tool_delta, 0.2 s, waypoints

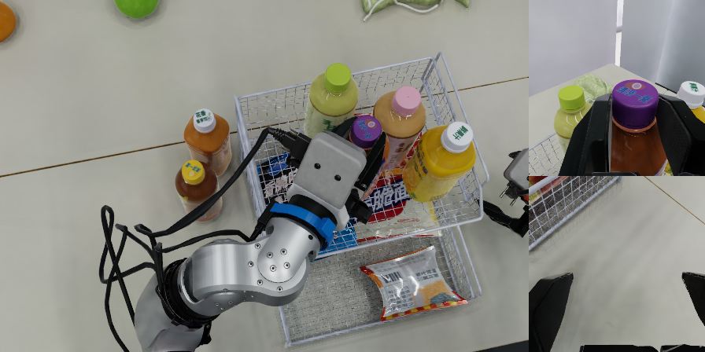R 343 881 309, -48 67 57, 62 -21 76, 82. L 102 586 256, 53 13 84, 84 -1 -54, 28. Camera 942, 0 94 34, 100 0 0

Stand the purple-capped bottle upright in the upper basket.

R500500500 L479513513502499501472
